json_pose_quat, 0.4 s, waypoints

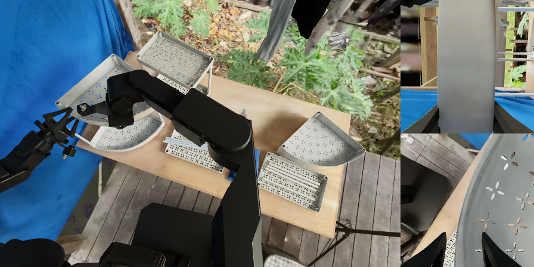R 405 223 371, -16 30 -94, 89 45 0, 38. L 401 381 366, 89 -46 1, 1 -1 -100, 48. Camera 191 -90 1026, 33 8 -94, 21 -98 -1
{"right": {"position": [0.405, 0.223, 0.371], "rotation": [0.148, -0.517, -0.838, -0.089], "gripper": 0.038}, "left": {"position": [0.401, 0.381, 0.366], "rotation": [0.367, -0.366, 0.601, -0.609], "gripper": 0.048}}

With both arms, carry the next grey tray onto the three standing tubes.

{"right": {"position": [0.407, 0.216, 0.396], "rotation": [0.149, -0.520, -0.836, -0.091], "gripper": 0.040}, "left": {"position": [0.399, 0.383, 0.364], "rotation": [0.364, -0.368, 0.606, -0.604], "gripper": 0.004}}
